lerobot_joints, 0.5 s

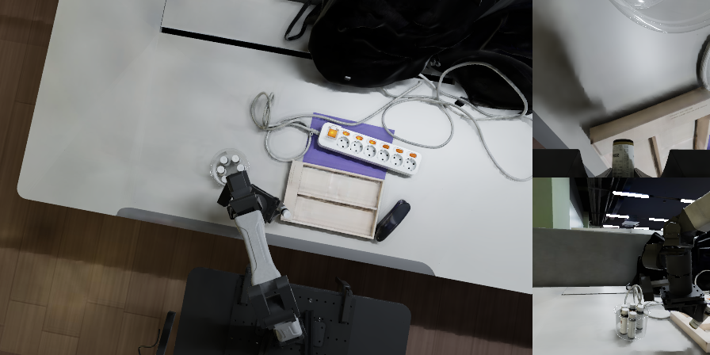R joints 29 115 84 -58 19 -43, 340 92 93, 16 -28 -95, 93 -28 24, 20. Camera 326 114 1508, 7 2 -100, 18 -98 -1
{"j1.pos": 28.7, "j2.pos": 115.0, "j3.pos": 83.7, "j4.pos": -57.9, "j5.pos": 18.5, "j6.pos": -43.0, "grip.pos": 27}

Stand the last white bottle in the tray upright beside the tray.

{"j1.pos": 40.6, "j2.pos": 129.9, "j3.pos": 92.3, "j4.pos": -71.1, "j5.pos": 30.6, "j6.pos": -53.4, "grip.pos": 10}
